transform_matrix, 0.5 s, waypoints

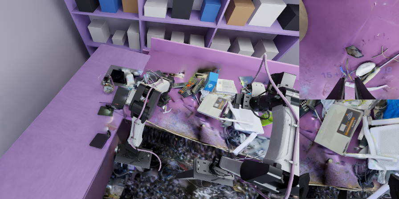R 274 -276 274, 45 -1 -89, -2 -100 0, 90. L 338 116 20, -1 1 -100, 71 -71 -1, 11. Camera -121 114 831, 52 10 -85, 18 -98 0
right matrix: 0.894 -0.023 0.448 0.274 -0.021 -1.000 -0.011 -0.276 0.448 0.001 -0.894 0.274; gripper: 0.090
left matrix: 0.707 0.707 -0.010 0.338 0.707 -0.707 0.006 0.116 -0.003 -0.012 -1.000 0.020; gripper: 0.011

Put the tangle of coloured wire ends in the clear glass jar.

left matrix: 0.743 0.670 -0.006 0.337 0.670 -0.743 0.004 0.119 -0.002 -0.007 -1.000 -0.016; gripper: 0.010
